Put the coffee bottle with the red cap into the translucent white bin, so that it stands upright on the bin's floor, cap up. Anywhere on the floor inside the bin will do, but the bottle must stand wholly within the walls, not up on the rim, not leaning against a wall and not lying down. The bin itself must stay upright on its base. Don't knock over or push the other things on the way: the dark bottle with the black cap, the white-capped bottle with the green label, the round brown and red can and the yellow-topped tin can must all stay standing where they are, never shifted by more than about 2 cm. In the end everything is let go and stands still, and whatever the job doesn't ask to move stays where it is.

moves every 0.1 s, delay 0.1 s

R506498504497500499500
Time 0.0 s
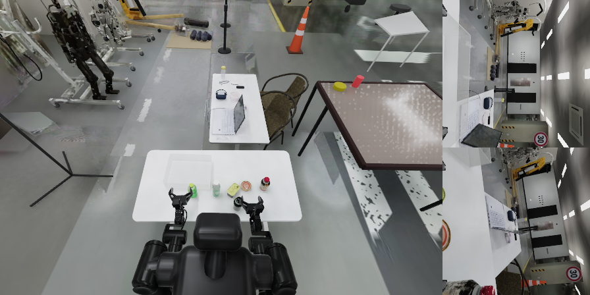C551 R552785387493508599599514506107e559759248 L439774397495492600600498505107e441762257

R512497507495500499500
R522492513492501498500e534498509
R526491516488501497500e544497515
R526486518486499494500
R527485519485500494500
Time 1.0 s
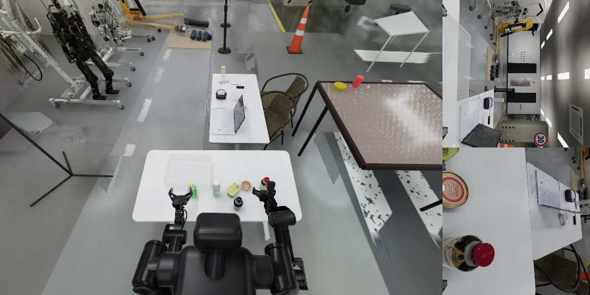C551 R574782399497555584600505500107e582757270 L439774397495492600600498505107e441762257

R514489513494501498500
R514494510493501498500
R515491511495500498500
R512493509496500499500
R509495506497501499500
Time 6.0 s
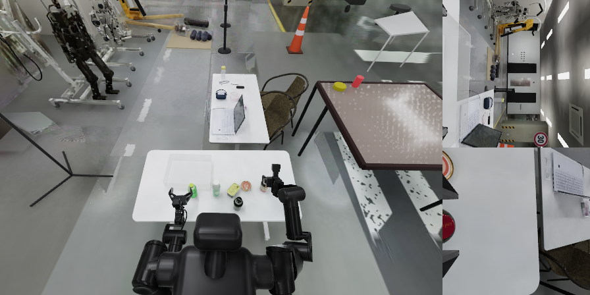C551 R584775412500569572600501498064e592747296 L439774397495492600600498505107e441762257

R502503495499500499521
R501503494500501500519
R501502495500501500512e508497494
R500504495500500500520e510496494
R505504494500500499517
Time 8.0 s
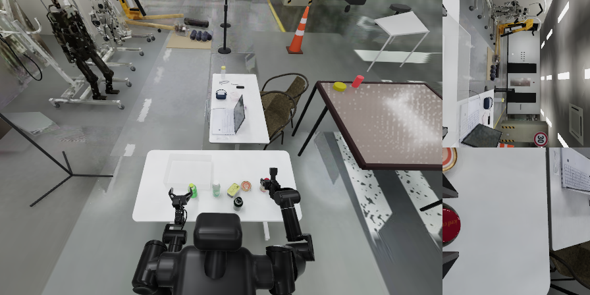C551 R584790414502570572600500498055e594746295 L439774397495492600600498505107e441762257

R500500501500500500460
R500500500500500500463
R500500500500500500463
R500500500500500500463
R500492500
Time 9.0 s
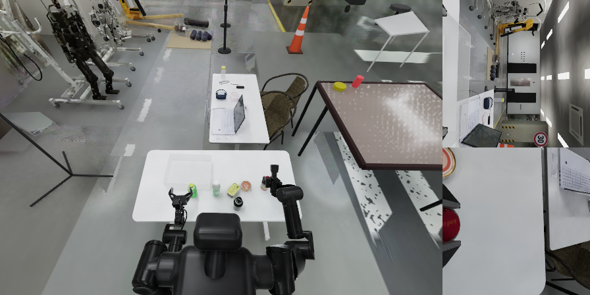C551 R584779414502571571600500498038e594745297 L439774397495492600600498505107e441762257

R500484503
R500491503
R500497501
R500497501
R500498501
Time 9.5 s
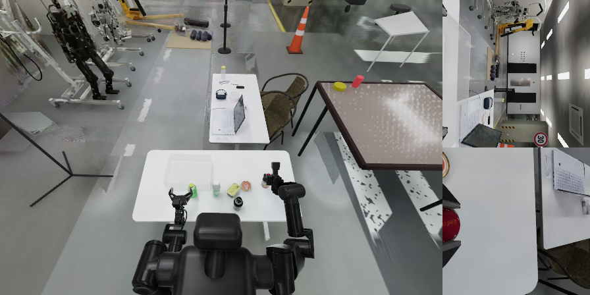C551 R584774414502570571600500498038e594744299 L439774397495492600600498505107e441762257

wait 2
R493496502501499501490
R486493503
R476489505500497500490
R469487506500496500490
R466484508501495500490
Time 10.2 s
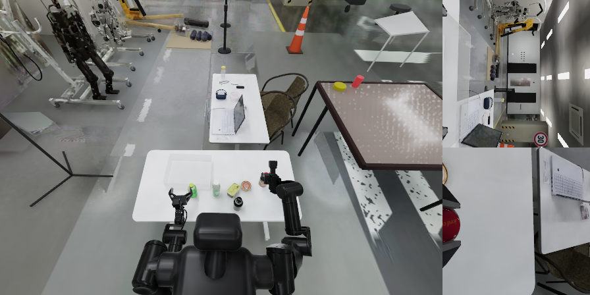C551 R578771416500570572600500500038e591744302 L439774397495492600600498505107e441762257

R466486507500495500490e496493515
R466486507500495500490e498492515
R471487507500495500490
R470488506500495500490
R466490506500494500490
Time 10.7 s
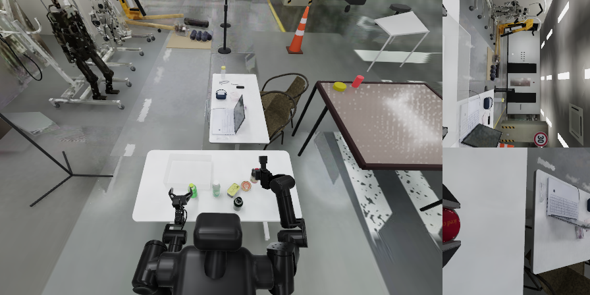C551 R562764419494570572600500509038e588742310 L439774397495492600600498505107e441762257

R465490506500493500490e497491515
R465490506500494500490e499488515
R470491506500494499490
R470491506500494499490
R466492505500493500490
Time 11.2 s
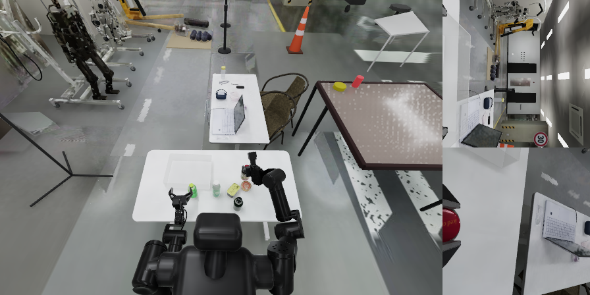C551 R545759422486570570598500520038e584738317 L439774397495492600600498505107e441762257

R465493505500493500490e495488514
R466494505500493500490e498486514
R469494506501493499490
R469495505500493499490
R465495504500492500490
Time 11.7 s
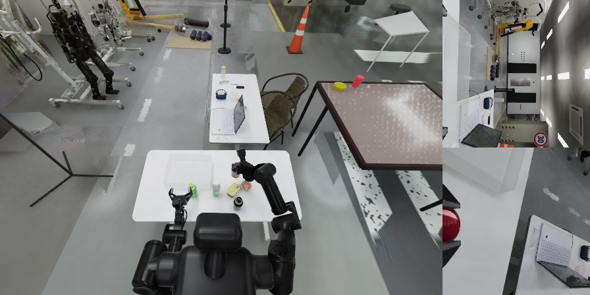C551 R527756424477569568595500532038e580733324 L439774397495492600600498505107e441762257

R464496504500492500490
R465497504500493500490
R465497503500493500490e492485513
R465498503500493500490e492484513
R468499504501494499490
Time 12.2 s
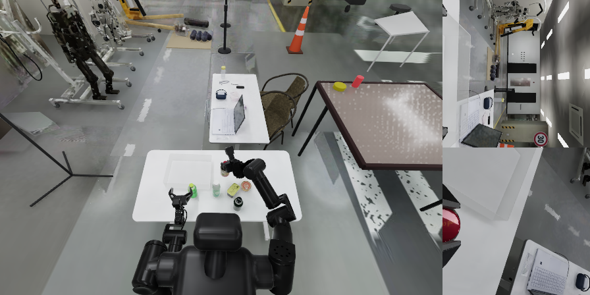C551 R509755426467569564589501545038e573728331 L439774397495492600600498505107e441762257

R467499504501496499490
R463500502500495500490
R463500502500495501490
R465501501500495500490
R464502500500495500490e482486510
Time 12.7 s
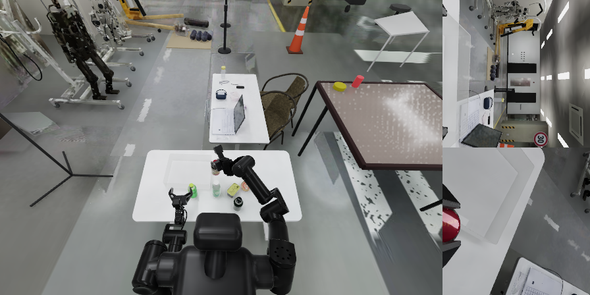C551 R492755428462569562585500552038e565723336 L439774397495492600600498505107e441762257

R463502500500495500490e483484510
R469502500500495499490
R480501500500496499490
R484502499500497500490
R485504499500497500490
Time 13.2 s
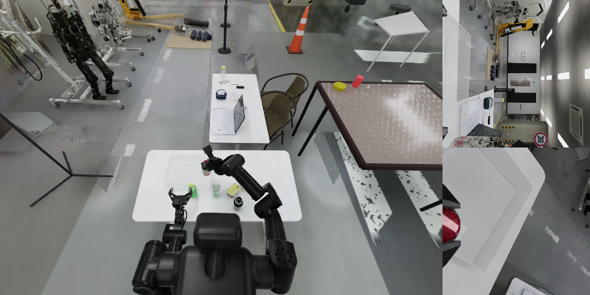C551 R477756427457569558581500559038e557718339 L439774397495492600600498505107e441762257

R484505497500496500490
R487504498500497500490e496491504
R491503499e499490504
R498503501501499498490
R499504500501498499490
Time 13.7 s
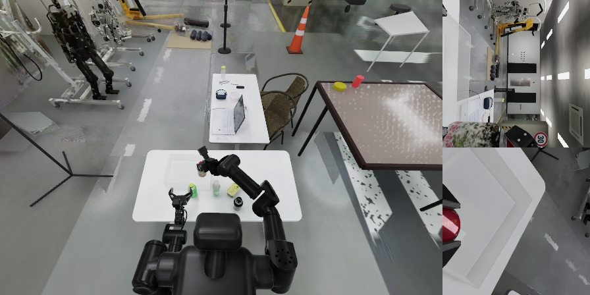C551 R470758426454569556578501563038e554716340 L439774397495492600600498505107e441762257

R497505498
R497505498500498499490
R496505497
R498503498
Re503495502
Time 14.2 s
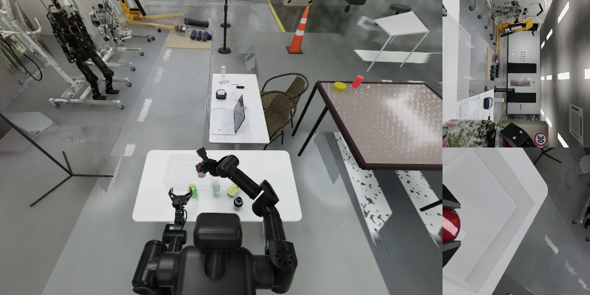C551 R468760425453569555576500565038e554715340 L439774397495492600600498505107e441762257

Re503495502
R504500503
R504500504
R503501503
R501501500
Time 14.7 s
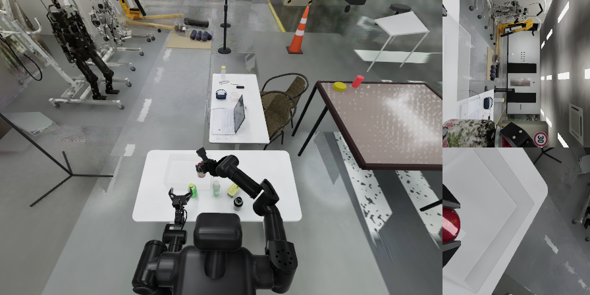C551 R468760425453569555576500565038e555714341 L439774397495492600600498505107e441762257

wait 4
R499507500
R499514500
R500527499
R500534498
R500537497
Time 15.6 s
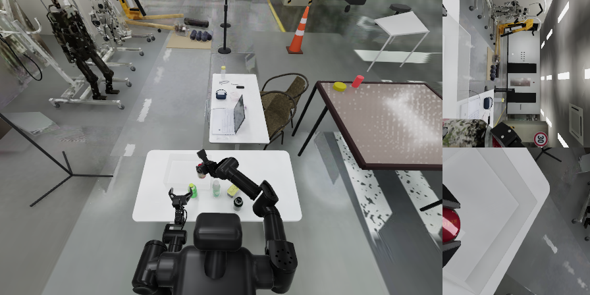C551 R468766426453569555576499565038e554716340 L439774397495492600600498505107e441762257

R499535497
R498522497
R498519497
R498519499e497501499
R499521498e497501499
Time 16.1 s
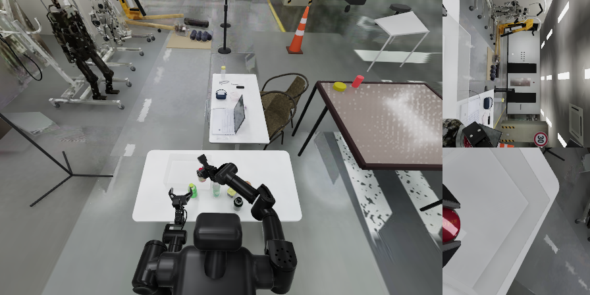C551 R468779425453569555576500565038e552721338 L439774397495492600600498505107e441762257

R501514500
R499509501
R498510498
R499511497
R499509498
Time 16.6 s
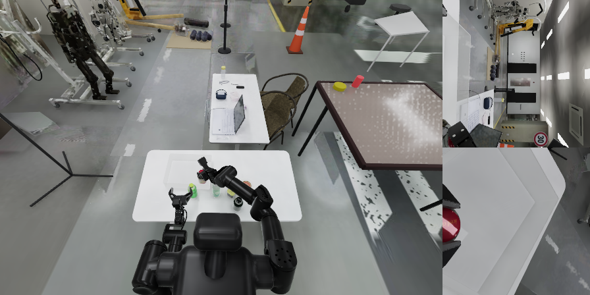C551 R468785425453569555576499565038e551721338 L439774397495492600600498505107e441762257

R499508499
R498508499
R498509498
R499507498
R499504498
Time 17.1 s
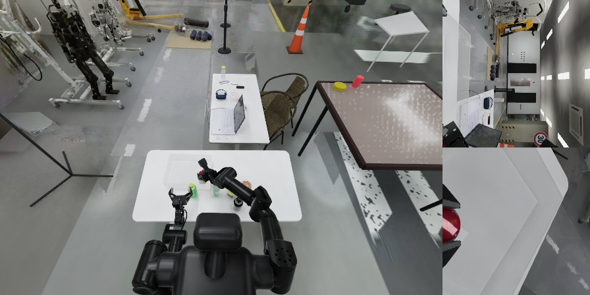C551 R468788425453569555576500565038e550722337 L439774397495492600600498505107e441762257

R499502499
R499501499
R499501498
R499502498
R499501499
Re500496502
hold
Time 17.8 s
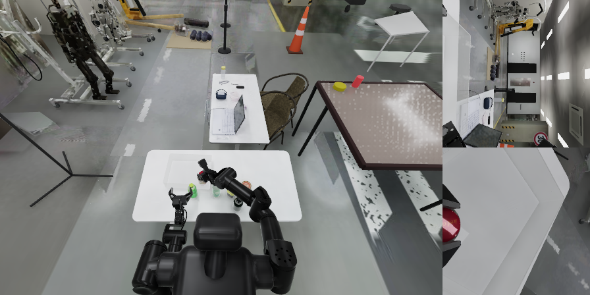C551 R468789425453569554576500565038e549723337 L439774397495492600600498505107e441762257

R502499502
R502500502500500500525
R501501500499500501525
R500500500500500500522
R501502499499500500507
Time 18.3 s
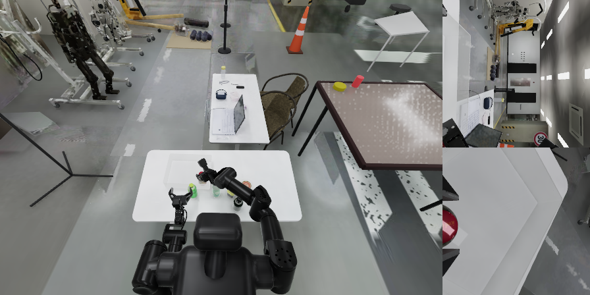C551 R468788425453569555576500565058e550722337 L439774397495492600600498505107e441762257

R501502499
R501502499
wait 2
R502494497500500500507
R505487494500500500507
R509473491500500500520
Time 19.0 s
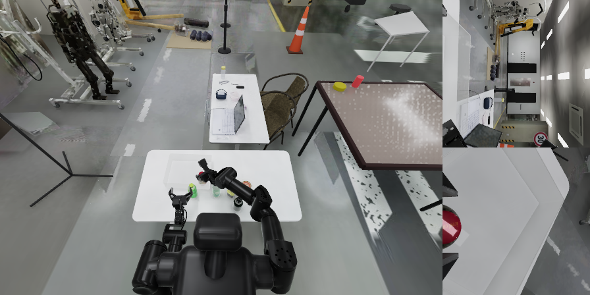C551 R468787424453569554576501566066e552721338 L439774397495492600600498505107e441762257

R513463488501500500517
R515458488501500500526
R516460488501500500518
R512468492501500500518
R508478495501500500509
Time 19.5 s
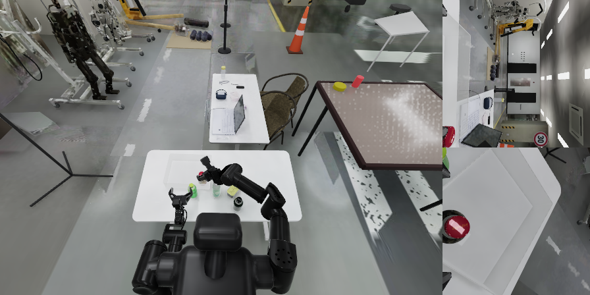C551 R474770417453570554576500565099e564719338 L439774397495492600600498505107e441762257

R504490498501500500505
R501496500
hold
hold
hold
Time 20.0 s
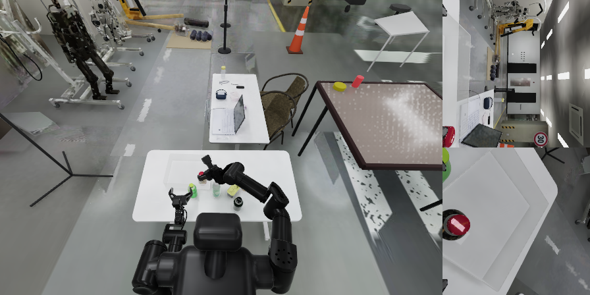C551 R476767416453569555576500565106e567718338 L439774397495492600600498505107e441762257

hold
hold
hold
hold
hold
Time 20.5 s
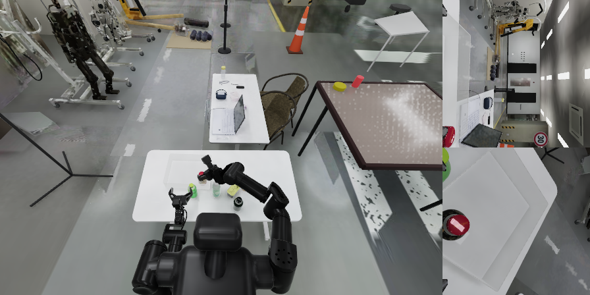C551 R476766416453569555576500565106e567718338 L439774397495492600600498505107e441762257

hold
hold
hold
hold
hold
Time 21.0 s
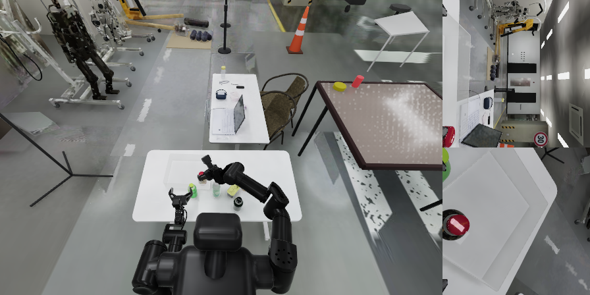C551 R476766416453569555576500565106e567718338 L439774397495492600600498505107e441762257

done
